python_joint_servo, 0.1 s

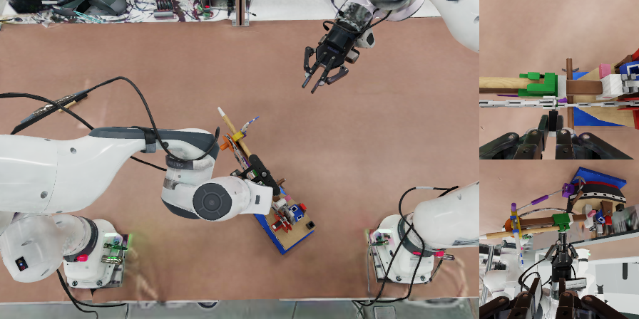R joints 0 13 19 -104 48 76 49, 371 -178 374, -73 56 -40, -60 -80 -2, 22. L joints -61 -1 -20 -138 32 152 -49, 123 -17 209, 31 -26 -92, -82 -55 -12, 10. Camera -85 18 1042, 34 0 -94, -1 -100 -1
right.servo_j([-0.008, 0.234, 0.330, -1.817, 0.845, 1.327, 0.861])
right.gripper.move(0.022)
left.servo_j([-1.057, -0.015, -0.348, -2.414, 0.552, 2.654, -0.852])
left.gripper.move(0.010)

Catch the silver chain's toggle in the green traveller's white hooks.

right.gripper.move(0.021)
left.servo_j([-1.048, -0.023, -0.333, -2.445, 0.551, 2.700, -0.833])
left.gripper.move(0.000)
